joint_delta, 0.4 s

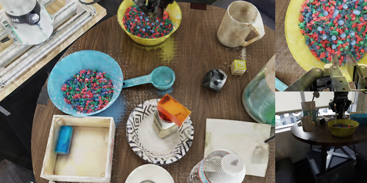R joints 2 -10 15 -125 1 116 33, 479 149 95, -1 -1 -100, 28 96 -1, 18. Camera 742 -225 567, -29 34 -89, 76 65 0

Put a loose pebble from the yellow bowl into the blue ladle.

R499506499453497557499501
